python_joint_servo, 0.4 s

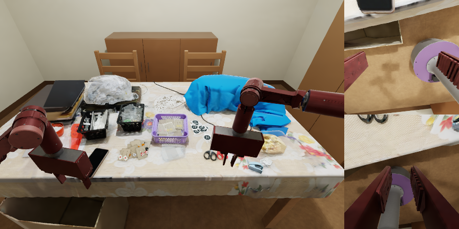R joints 11 63 -9 -87 95 84 73, 500 -224 109, 0 0 -100, -23 -97 0, 23. L joints 28 58 -42 -112 -69 120 -53, 419 343 107, 0 1 -100, -20 -98 0, 92. Base. Camera 96 0 650, 80 0 -60, -1 -100 0
right.servo_j([0.192, 1.108, -0.150, -1.510, 1.662, 1.467, 1.271])
right.gripper.move(0.023)
left.servo_j([0.491, 1.013, -0.728, -1.962, -1.208, 2.086, -0.923])
left.gripper.move(0.092)
base.move(0.000, 0.000, 0.000)

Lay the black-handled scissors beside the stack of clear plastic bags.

base.move(0.020, 0.004, 0.000)
